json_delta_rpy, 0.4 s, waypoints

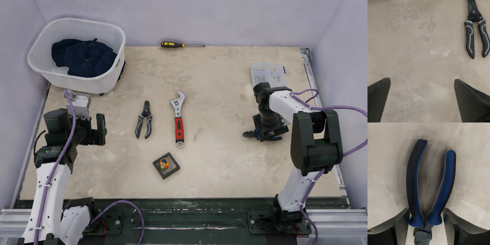R 321 -292 23, 5 -34 -94, -99 -16 1, 46. L 273 311 148, 80 -13 -59, -15 -99 0, 87. Camera -162 15 962, 49 -1 -87, -1 -100 1

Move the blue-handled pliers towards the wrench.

{"right": {"position": {"x": 1.4, "y": -3.2, "z": 1.1}, "rotation": {"roll": -2.0, "pitch": 0.0, "yaw": -0.5}, "grip": 0.01}, "left": {"position": {"x": 0.1, "y": -0.1, "z": -0.1}, "grip": 1.00}}
